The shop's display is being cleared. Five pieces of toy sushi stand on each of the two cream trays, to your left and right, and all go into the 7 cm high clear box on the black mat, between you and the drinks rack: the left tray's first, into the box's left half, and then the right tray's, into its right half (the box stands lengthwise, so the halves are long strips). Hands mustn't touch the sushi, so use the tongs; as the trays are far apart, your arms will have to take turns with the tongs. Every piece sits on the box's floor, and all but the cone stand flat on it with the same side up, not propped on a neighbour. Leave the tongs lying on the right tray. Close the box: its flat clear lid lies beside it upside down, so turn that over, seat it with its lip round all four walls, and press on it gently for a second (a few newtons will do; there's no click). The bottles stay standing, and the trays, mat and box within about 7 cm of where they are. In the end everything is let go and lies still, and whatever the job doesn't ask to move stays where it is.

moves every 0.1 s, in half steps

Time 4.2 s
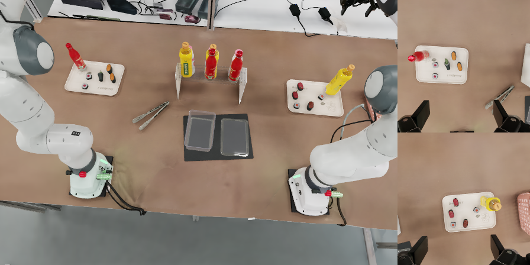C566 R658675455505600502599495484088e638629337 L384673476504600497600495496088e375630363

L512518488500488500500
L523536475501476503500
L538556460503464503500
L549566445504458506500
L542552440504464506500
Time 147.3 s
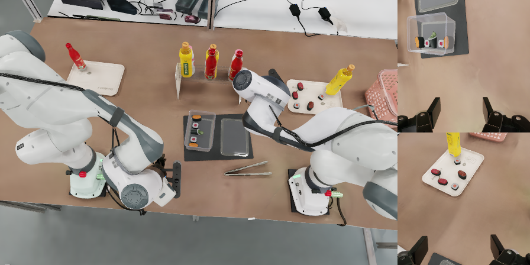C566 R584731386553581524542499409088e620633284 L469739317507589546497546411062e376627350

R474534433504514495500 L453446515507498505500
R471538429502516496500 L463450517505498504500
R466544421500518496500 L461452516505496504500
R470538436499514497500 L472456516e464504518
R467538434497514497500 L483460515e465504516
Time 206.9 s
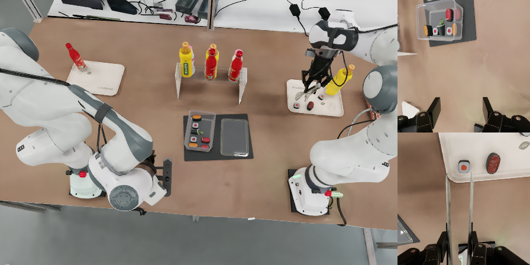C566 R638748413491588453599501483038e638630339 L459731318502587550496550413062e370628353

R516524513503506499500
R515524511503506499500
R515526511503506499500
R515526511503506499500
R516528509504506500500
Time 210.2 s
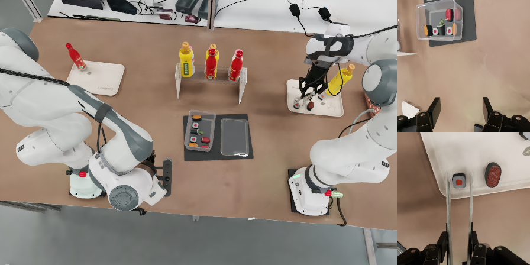C566 R640763414490590457597500476038e640632345 L459731318502587550496550413062e370628353

R498526506
R500518506
R500512506
R500512506
R500512506
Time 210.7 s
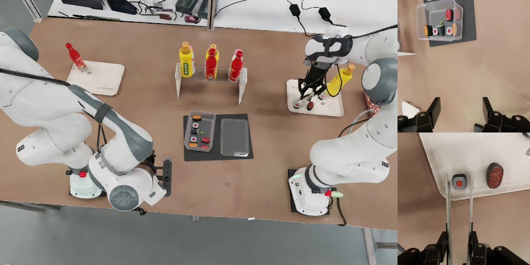C566 R640765414489590457597500475038e641633346 L459731318502587550496550413062e370628353

R500510506499502502462
R500506506499502502462
R500500506499502502462
R500498506499502502470
R497498503499500502470
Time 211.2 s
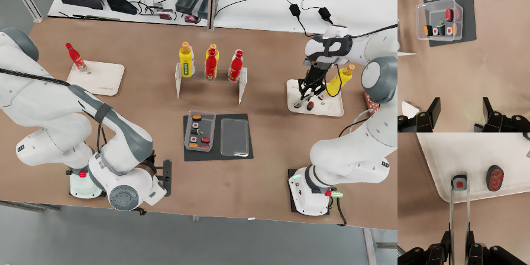C566 R640767415489589457597500475030e641633348 L459731318502587550496550413062e370628353

R496498498499500502470
R495498496
R495498496
R495498496
R495498496
R497474497
R498450499
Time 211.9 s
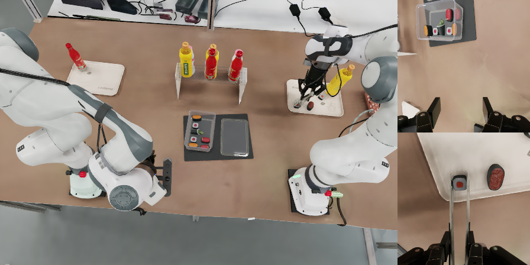C566 R640766414488589456597500474030e641633348 L459731318502587550496550413062e370628353

R500420500
R500396500
R498378495
R496370490505496498490
R481372473505488498490
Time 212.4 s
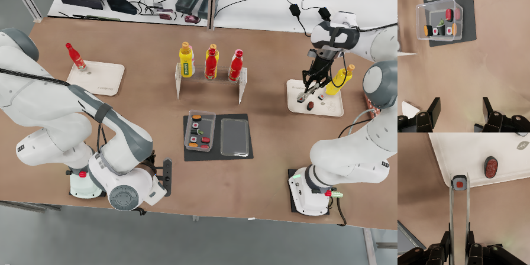C566 R639749415487588454597500474030e639631341 L459731318502587550496550413062e370628353

R467380458507480499490
R450408443507472499490
R440432432507466499490
R443458429505468498490
R442480422504466500490
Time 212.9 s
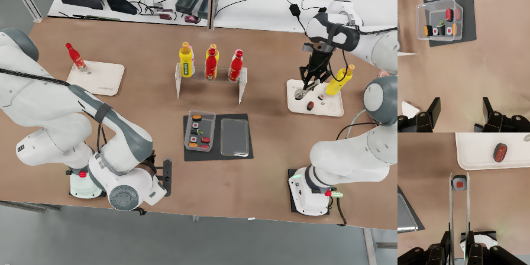C566 R630735409494588454599501488030e634628330 L459731318502587550496550413062e370628353

R443492418504464500490
R444498416504464500490
R442498415505464498490
R439498416507462499490
R443496422507462499490
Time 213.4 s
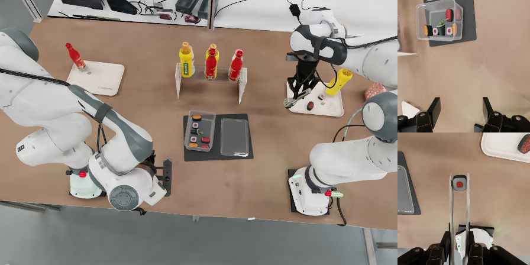C566 R617734397503588452600501509030e630626321 L459731318502587550496550413062e370628353

R442496426509462499490
R441498428509462499490
R443498433508464501490
R441500439506462500490
R439500444506460500490
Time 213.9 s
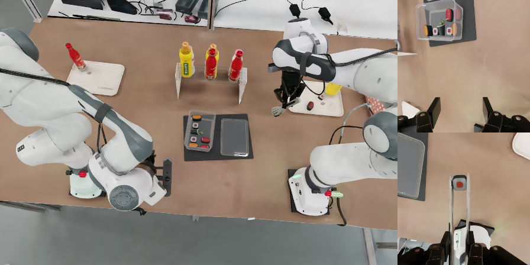C566 R601734385514588455594502534030e627626312 L459731318502587550496550413062e370628353

R443500450507462499490
R437500454506462500490
R433500459508460501490
R438498468508462501490
R429496477508462501490
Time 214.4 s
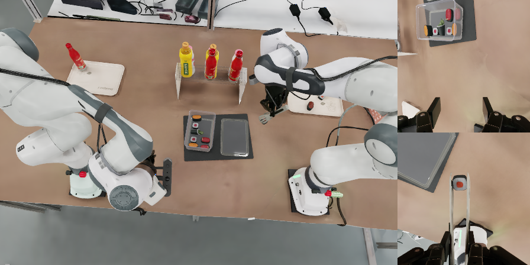C566 R587735376525588460584502555030e625627309 L459731318502587550496550413062e370628353

R424496486507462503490
R423498492506464502490
R418502499504462502490
R413506505502460501490
R416508510502460501490
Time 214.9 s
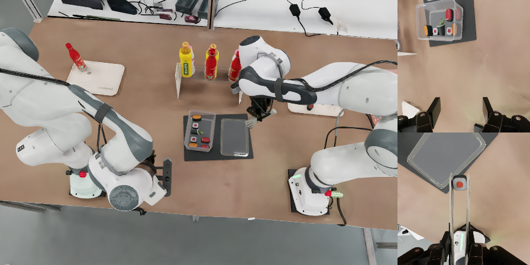C566 R572734371530589466572502570030e623627310 L459731318502587550496550413062e370628353

R414508520503458499490
R411508526503458499490
R410508530503458499490
R405508532503460499490
R402508533503460497490
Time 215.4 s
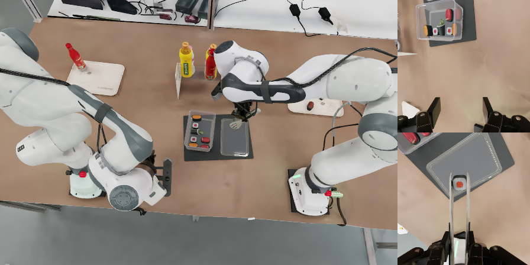C566 R554734372537590475551503586030e619628324 L459731318502587550496550413062e370628353

R402508533503462497490
R400506532503462497490
R398506531503464497490
R398506531505466498490
R405508530505468498490
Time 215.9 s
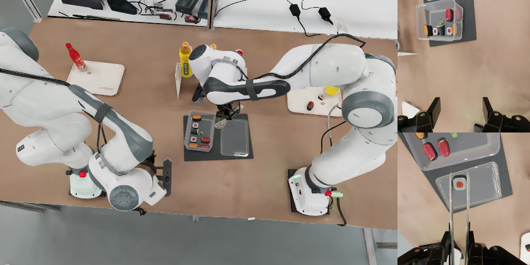C566 R537735375541590484530503595030e612634340 L459731318502587550496550413062e370628353

R415510528505472498490
R428512527506478496490
R440510525505482498490
R451508523507484499490
R463508521507488499490
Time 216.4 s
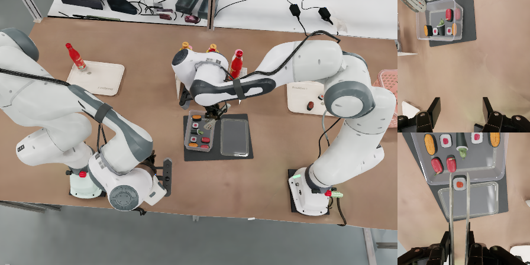C566 R525738376543590488519504598030e604641349 L459731318502587550496550413062e370628353

R474508522508490497490
R479510519508490497490
R481512520509490499490
R481514520509490499490
R481514520509490499490
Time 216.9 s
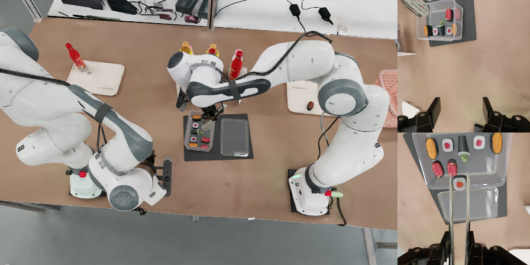C566 R523740376544589489516505599030e602643351 L459731318502587550496550413062e370628353

R483510521509492499490
R485506520509494499490
R488502519509494499490
R492498520509494499490
R492496518509494499490
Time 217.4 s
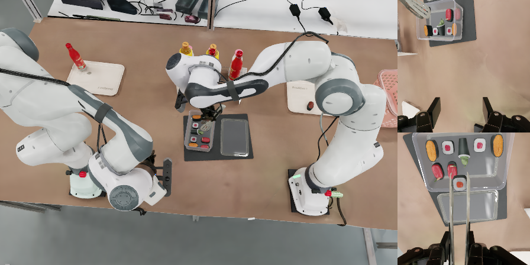C566 R521741377544589490515504599030e600644352 L459731318502587550496550413062e370628353

R494496519509494499490
R495498513506496500490
R497500507
R498500504
hold
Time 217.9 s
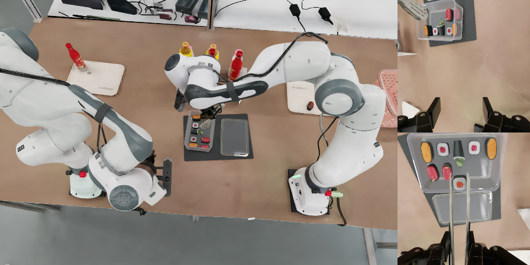C566 R521741379544589494512501599030e600645352 L459731318502587550496550413062e370628353

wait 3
R502520501
R502538501
R504558500
R505572498
R508574497
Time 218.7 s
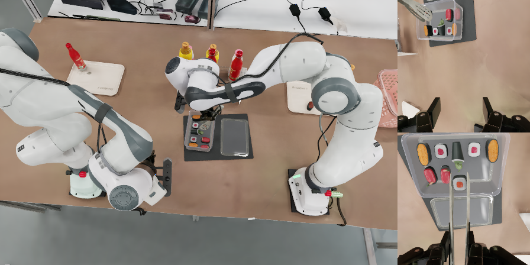C566 R520748380544589493512502599030e599647354 L459731318502587550496550413062e370628353

R510570496
R509558495
R509550495
R509542495
R509540495
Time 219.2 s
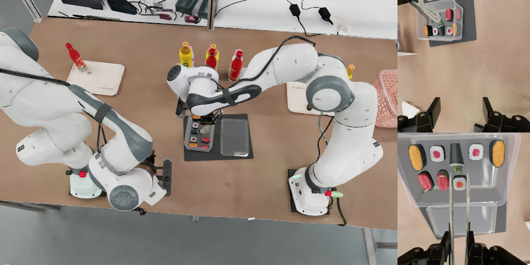C566 R521758380545589492512503599030e597650357 L459731318502587550496550413062e370628353

R509538495
R507538494
R506536492
R505534487
R506524481
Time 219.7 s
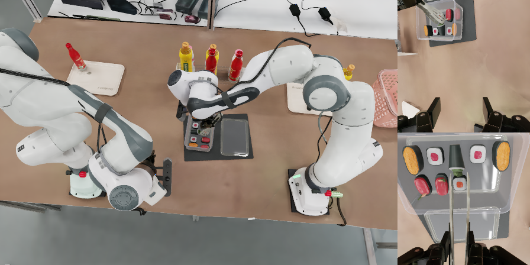C566 R521763379545589492512502599030e596651358 L459731318502587550496550413062e370628353

R506518476
R506510481
R505506487
R508502492
R509502495
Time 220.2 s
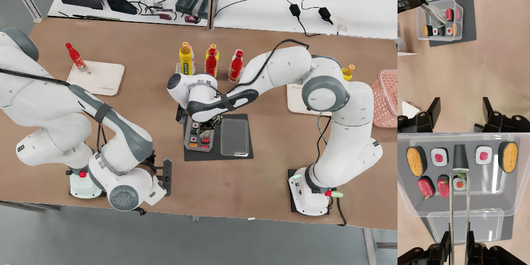C566 R521765377545589492512502599030e595652358 L459731318502587550496550413062e370628353

R509502495504502502514
R509502495504502502506
R509502495504500502506
R510500496
R511496500
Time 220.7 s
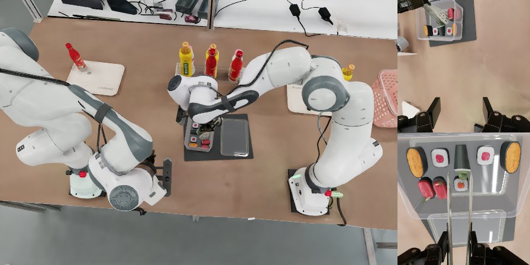C566 R521766376545589493512502599036e595651358 L459731318502587550496550413062e370628353

R507492503
R507492505
R505492504
R503496503
hold
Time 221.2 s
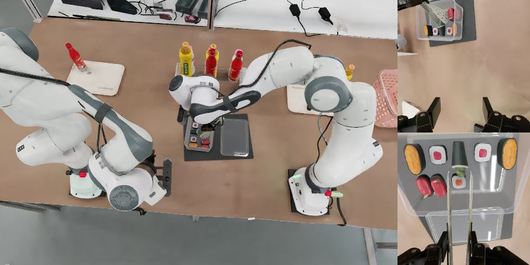C566 R522765376544589494512500599036e596650357 L459731318502587550496550413062e370628353

hold
R497502497
R497476497
R496452498
R496418498
R499392497
R502376494
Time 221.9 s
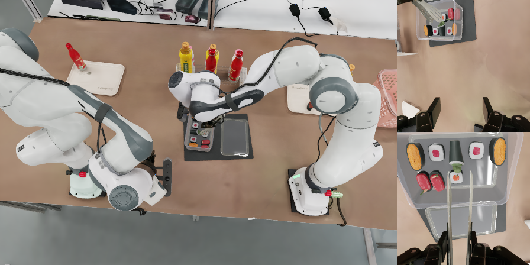C566 R522758378544590497512497599036e598647355 L459731318502587550496550413062e370628353

R505370489492504499500
R534380486491514501500
R562394487490524502500
R585428488490530502500
R602458488492532503500
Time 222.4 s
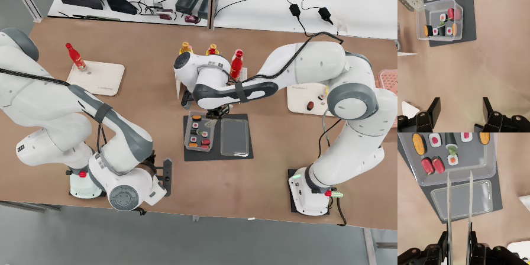C566 R530737378543590492524498597036e607638345 L459731318502587550496550413062e370628353

R610482485494532504500
R580494484494524504500
R579496483496524505464
R577496482496526505464
R582494484497530507464
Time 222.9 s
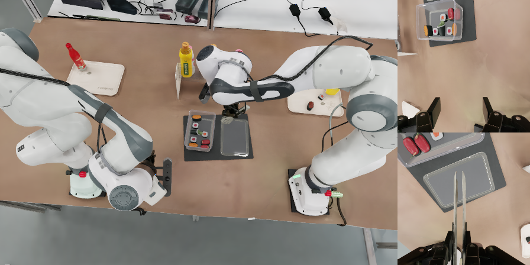C566 R547738377542589483541498591019e615631334 L459731318502587550496550413062e370628353

R566492488497524507478
R568488492499526508484
R568488492498528510484
R577488491498530510484
R557488493498522510490
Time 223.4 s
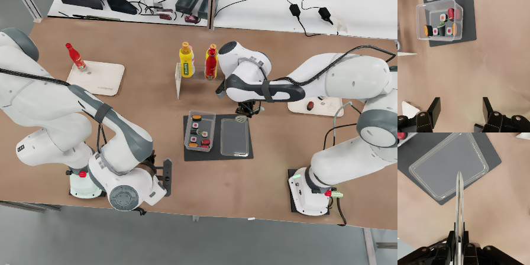C566 R563738378538590476557497582017e620628323 L459731318502587550496550413062e370628353

R560486497500524511490
R560488497500528511490
R568488498499532513490
R576488505499534513490
R578488511501536513490
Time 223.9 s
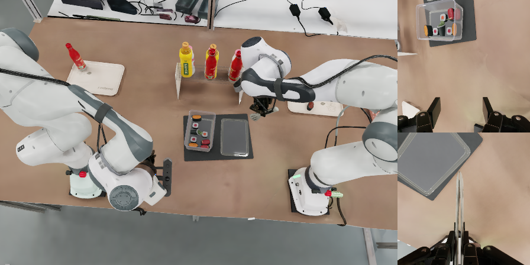C566 R579739379532590471572497569017e623627313 L459731318502587550496550413062e370628353

R573488513502534512490
R569488516502534512490
R566490519501536513490
R559490520501534513490
R558490526501536513490
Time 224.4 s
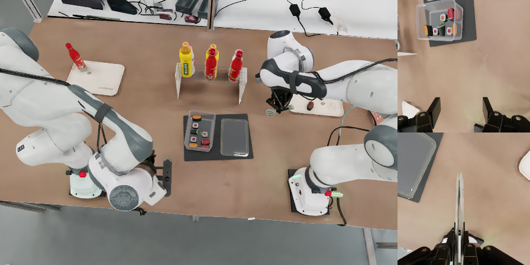C566 R597739383524591466586496550017e625627307 L459731318502587550496550413062e370628353

R559490529504536512490
R552490530504536512490
R555490534504538510490
R556488538504540510490
R551488539503538508490
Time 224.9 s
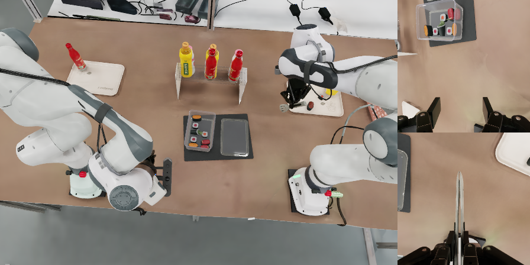C566 R613740389514592463596498529017e627627308 L459731318502587550496550413062e370628353

R553488544503540508490
R556490547504540506490
R555492551504538506490
R557494556502538505490
R559496561502538505490
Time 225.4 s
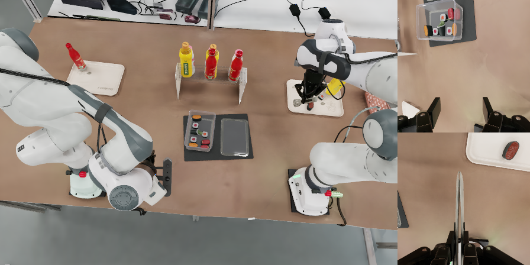C566 R627740395504594465600498505017e628626310 L459731318502587550496550413062e370628353

R557498565500536504490
R561500573498538506490
R564500576498538504490
R563500578498536504490
R568500580498536504490
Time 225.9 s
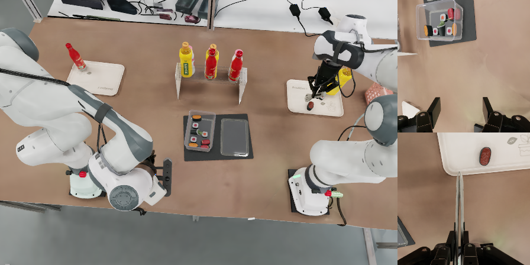C566 R640740403494594468598500481017e631626316 L459731318502587550496550413062e370628353

R572500582497538501490
R571500579497536501490
R574502583497536501522
R576504583497536501522
R575504581497536501522
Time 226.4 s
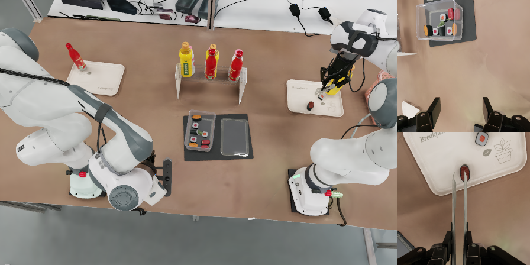C566 R652740411487595471592500461025e636627324 L459731318502587550496550413062e370628353

R575512581497536501513
R577520582497536501500
R564524576497530501500
R553536570499526502500
R539542562498520504500
